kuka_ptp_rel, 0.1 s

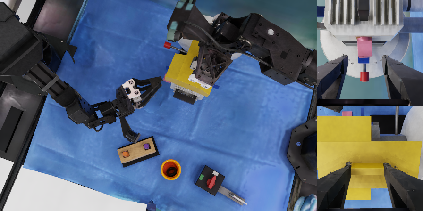R joints -11 11 -17 0 81 -5, 73 -10 287, 5 30 -95, 100 -8 3, 35. L joints -27 16 47 105 82 -65, 23 75 158, 71 -70 0, 0 1 -100, 38. Camera -185 8 911, 19 6 -98, 31 -95 0

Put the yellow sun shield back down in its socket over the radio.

R: PTP_REL {A1 0.07, A2 0.03, A3 0.49, A4 -0.14, A5 -0.44, A6 0.32}
R: GRIP(0.0)
L: PTP_REL {A1 0.08, A2 -0.06, A3 0.00, A4 0.05, A5 -0.05, A6 0.04}
L: GRIP(37.6)
